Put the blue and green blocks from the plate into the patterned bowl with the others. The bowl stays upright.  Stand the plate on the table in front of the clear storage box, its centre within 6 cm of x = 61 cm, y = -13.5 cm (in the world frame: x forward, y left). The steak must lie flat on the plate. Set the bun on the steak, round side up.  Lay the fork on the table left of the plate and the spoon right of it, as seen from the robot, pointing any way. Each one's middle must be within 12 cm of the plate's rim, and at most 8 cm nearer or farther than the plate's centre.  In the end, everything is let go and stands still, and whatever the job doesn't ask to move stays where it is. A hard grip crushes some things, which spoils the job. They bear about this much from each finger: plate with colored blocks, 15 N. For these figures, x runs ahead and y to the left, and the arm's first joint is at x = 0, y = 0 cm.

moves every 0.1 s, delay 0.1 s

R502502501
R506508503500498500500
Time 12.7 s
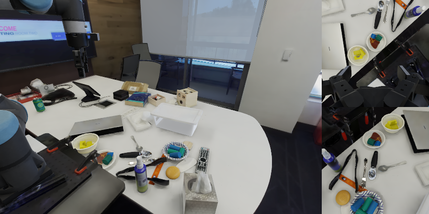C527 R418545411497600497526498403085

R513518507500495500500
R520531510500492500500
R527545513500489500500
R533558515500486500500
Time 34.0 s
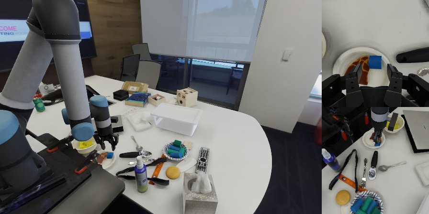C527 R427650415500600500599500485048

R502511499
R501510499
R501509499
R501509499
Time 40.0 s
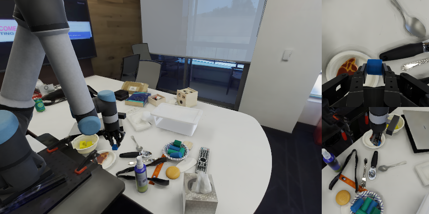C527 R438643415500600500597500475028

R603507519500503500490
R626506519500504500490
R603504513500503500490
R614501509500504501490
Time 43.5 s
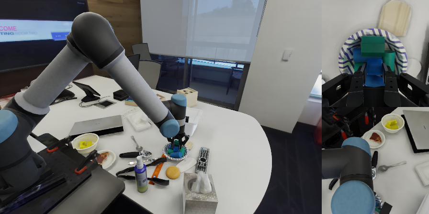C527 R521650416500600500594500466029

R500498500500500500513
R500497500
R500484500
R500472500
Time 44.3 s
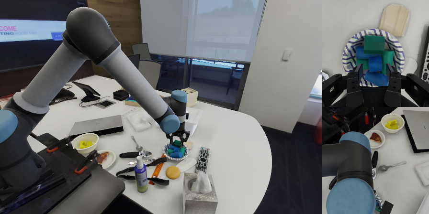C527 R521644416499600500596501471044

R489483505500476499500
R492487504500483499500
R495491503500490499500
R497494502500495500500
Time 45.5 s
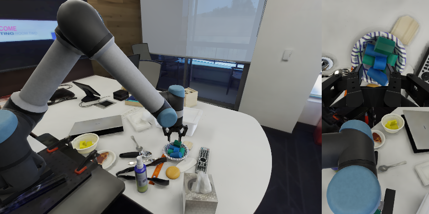C527 R518639418499600500600501495044

hold
R484505511500496500500
R443514536500484500500
R387525562500468500500
R395522557500470499500
R358525562500461499500
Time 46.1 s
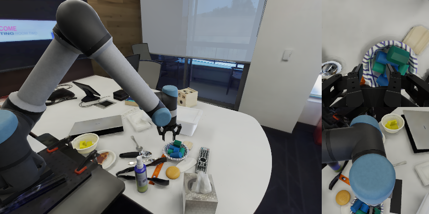C527 R507642425499600500600501506044

R390518543500470499500
R374518538500466500500
R388514527500470500500
R415510518500478500500
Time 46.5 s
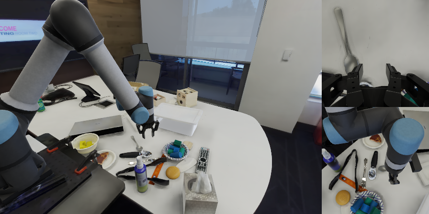C527 R477647438500600500594500533044

R444506510500485500500
R469503505500492500500
R485501502500496500500
R493501501
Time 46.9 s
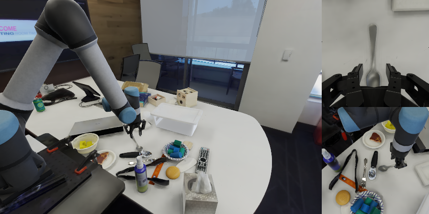C527 R461649442500600500588500547044

R497500500
hold
hold
hold
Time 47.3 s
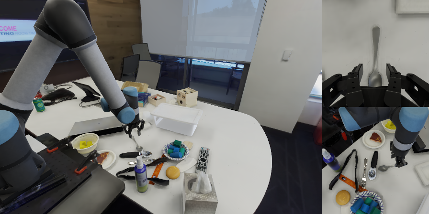C527 R459649442500600500588500548044

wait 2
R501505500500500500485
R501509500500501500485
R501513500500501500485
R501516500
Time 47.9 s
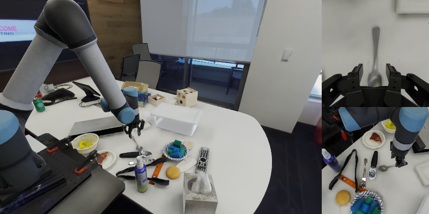C527 R459649442500600500588500548037

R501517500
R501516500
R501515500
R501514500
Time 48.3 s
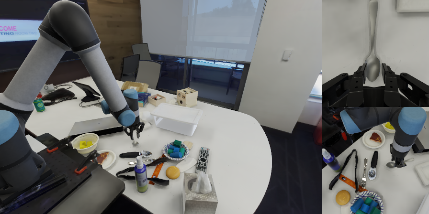C527 R459653442500600500588500548028

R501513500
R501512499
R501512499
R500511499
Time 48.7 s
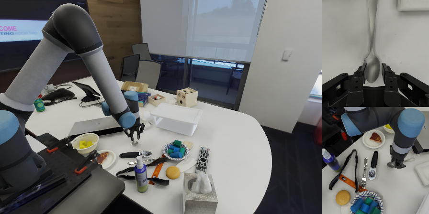C527 R460655442500600500588500548028

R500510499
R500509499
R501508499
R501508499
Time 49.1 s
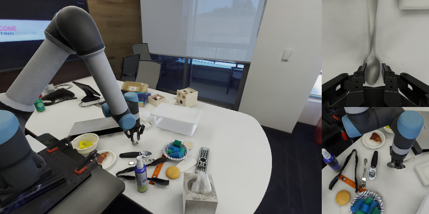C527 R460657442500600500588500548028

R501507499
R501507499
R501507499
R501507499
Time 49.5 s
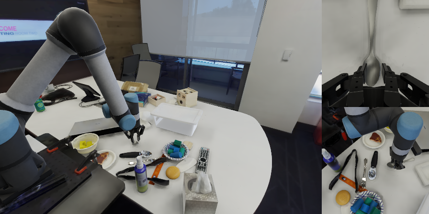C527 R460658442500600500588500548028

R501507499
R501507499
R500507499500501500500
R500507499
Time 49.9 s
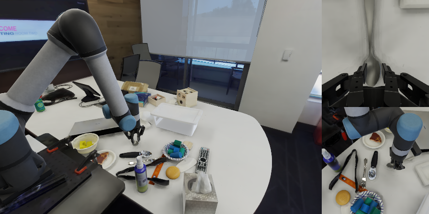C527 R460659442500600500588500548028

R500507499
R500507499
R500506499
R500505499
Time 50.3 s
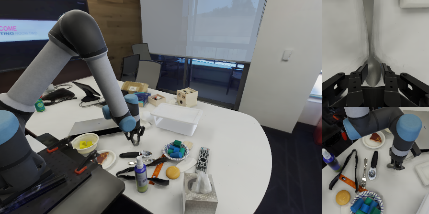C527 R460660443501600500588499547029

R500504499
R499504498
R499504498
R499503498
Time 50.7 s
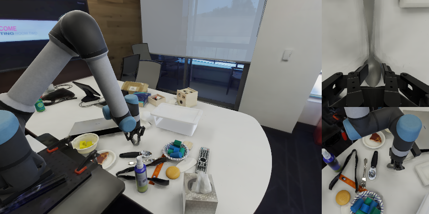C527 R460660443501600500588499547029

R499503498
R499503498
R499503499
R500502499
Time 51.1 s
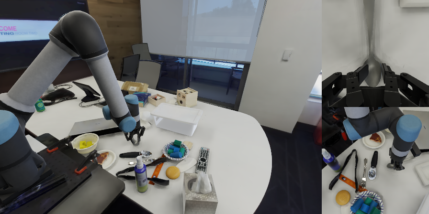C527 R460661443501600500588500547029

R500502499
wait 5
R498488501
R497476504
R494477509
R491481514
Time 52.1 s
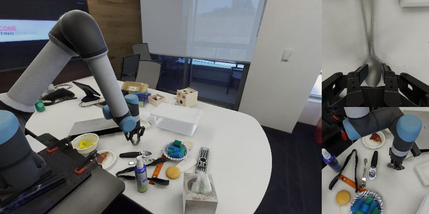C527 R460659442500600500588500547028

R488487517500499500500
R487492519500498500500
R487495520
R488496520501497500500
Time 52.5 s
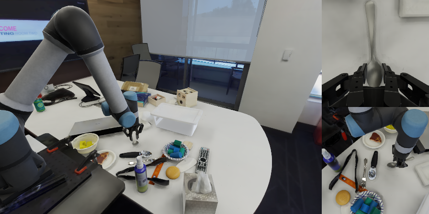C527 R457656445499600499588501547028

R489497519
R490497517
R491498516
R492499514
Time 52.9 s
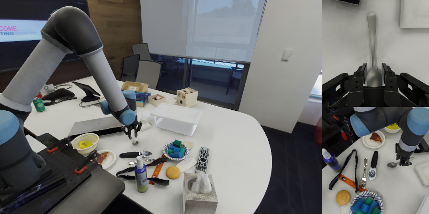C527 R454656449499600500587501549028

R493499512
R494502509
R496504507
R497505505
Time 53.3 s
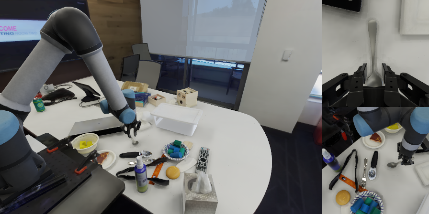C527 R453656452499600500587501549028

R498506504
R499506503
R499506503
R499505502
